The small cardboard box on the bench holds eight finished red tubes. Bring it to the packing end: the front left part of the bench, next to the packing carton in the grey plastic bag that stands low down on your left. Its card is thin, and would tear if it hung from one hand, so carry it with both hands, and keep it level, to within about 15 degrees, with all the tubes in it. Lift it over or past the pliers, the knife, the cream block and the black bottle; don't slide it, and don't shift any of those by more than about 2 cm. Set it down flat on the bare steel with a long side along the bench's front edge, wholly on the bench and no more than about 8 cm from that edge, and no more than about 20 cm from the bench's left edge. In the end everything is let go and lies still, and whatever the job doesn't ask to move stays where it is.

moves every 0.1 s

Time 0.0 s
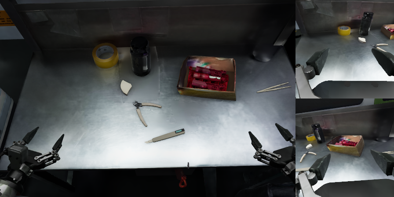C560 R577665320473525593596501528089e588677165 L415668320528528592596498472088e399676166

R500502504499497499500 L510502505499500500500
R500504508498495497500 L520504511497500499500
R501505512498493496500e539478511 L530503514497502499500e475496520
R499506514497492496500e545472512 L532502516497502499500e469492523
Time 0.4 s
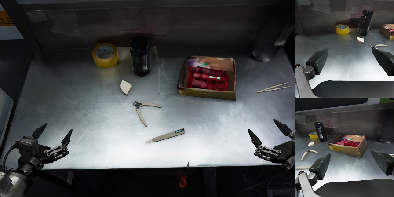C560 R576665323467528590594498535089e597673168 L422670325528531591596496472088e395677172

R501511514496492494492 L533505515496502499493
R500509514497492495492 L533504515497502499493
R500507514497492496488e535473519 L533503516497502499489e480500534
R500507514497492495492e537468519 L533503516497502499492e475495536
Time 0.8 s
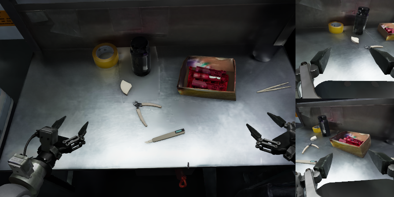C560 R576668329459533585589494545078e611664176 L434672332529535589596493471079e387677185

R501510513496492494489 L532505516496502500489
R500510513496492495492 L532506516496502499492
R500507514497492496488 L531505516497502499489
R500506514497492496491e526468525 L531506516496501499492e484493543
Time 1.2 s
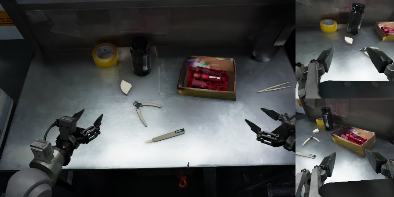C560 R576671334452540578583491556065e621654185 L446674338531539586595489471067e380677201

R501507515497492495487e526465526 L531506516496501499489e487492546
R501510514497492494491 L531505516497502500492
R501509513497492495487 L531505516496502500489
R501507514497492495491 L531505517496501499492e501498545
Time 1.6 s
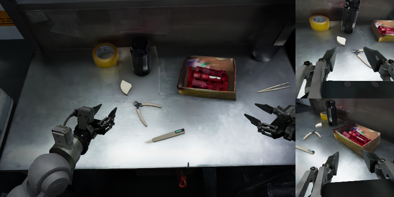C560 R575674339446546570575488565051e629641196 L458676345533544584594486470056e379676218

R501507515497492495489 L530504517497501499490
R501508514496492495492 L530506516497501499493
R502508513496492495490 L531506516496501499491e510498540
R503508514497492494493 L530506517496501499494e509495540
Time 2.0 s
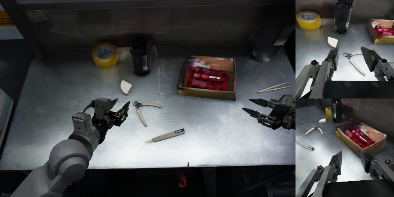C560 R574674345439549562566487574039e634622210 L470678351534548581594483470045e383677234

R505511513496492493493 L529504518497501500494
R510519509494492490495e488431551 L530506517496501499500
R504518510495492493500 L530506517496501499500e516497534
R502512513496492494500 L528506517496501499500e514492534
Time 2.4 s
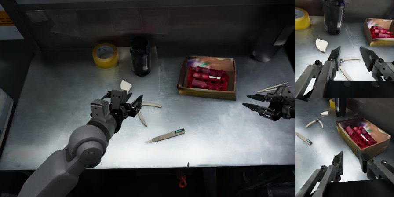C560 R575678350438558553556485582033e631594229 L482680358536551578593480470041e390677248

R501510513496492495500 L529505517496501500500
R501509514497492495500 L529506517496501500500
R502510514497492495500 L530506517496501499500e517491530
R501508514497492495500 L528507518496500499500e513485530
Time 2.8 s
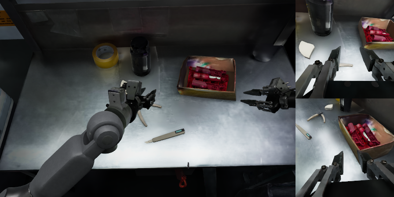C560 R575681355436564542545486588033e624588243 L494682365538555574592477470041e398675260

R501508514497493495500 L527506518497500500500
R501508515497492495500 L529507517496501500500
R501508515497492495500 L528507517496501499500e518486526
R501507515498493495500 L526506517497500499500e513481526
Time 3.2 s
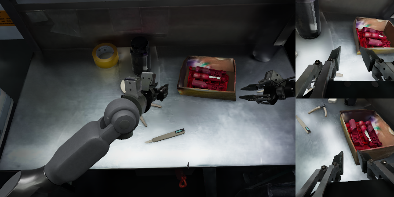C560 R575684360436570533534487593033e618587255 L506684372540558571592474470041e405671270

R500505510499496497500 L515505511
R500505509499496497500 L514504508498501501500
R500505508498494497500 L514504509497501500500e506483517
R499504510498494497500 L516502509e504479518
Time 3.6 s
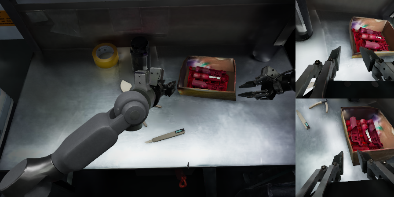C560 R575685363437573526526488596033e613589263 L512686375541560569591472470041e408666277

R500504509499496497500 L510503509499500501500
R500504507499497498500 L509504506
R500503505499497499500 L509502504e500483511
R500502505499498498500 L507502504499500500500e496479512
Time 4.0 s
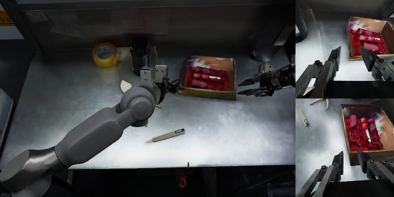C560 R575687366438575522522489597033e610590268 L516686378541561568591472470041e410661281

R500502505500498498500 L504501505
R499502504500497499500 L504503505499500500500
R500503504499497499500 L507503503
R499502503 L504501502e498484508
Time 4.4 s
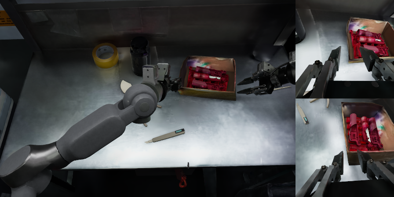C560 R575687367438576520518490598033e608592271 L518687379541561567591471471041e410657283

R499500502 L502500500e496484507
L498500502
hold
hold
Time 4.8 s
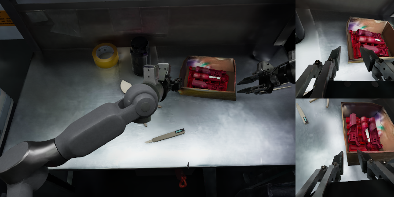C560 R575687367438576520518489598033e607592271 L518687379541562567591472471041e409654285

hold
hold
R494505499 L505509504
R488510497 L509520507
R486514498 L510525512
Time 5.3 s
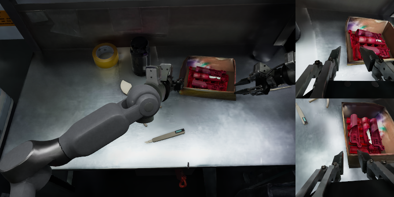C560 R572690367438576520518489598033e607592271 L521691382542561568591471470041e412655286

R488515500 L510524516
R489515502 L509520519e515493509
R490513502 L507517517e513491509
R491510502 L504513515
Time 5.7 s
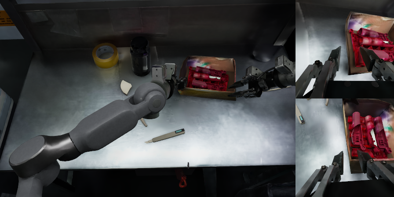C560 R568695368438576520518490598033e605594274 L525698388542561567591471470041e417654288

R493508502 L504511511
R494507502 L503509509
R496506501 L502507508
R497504501 L502506507
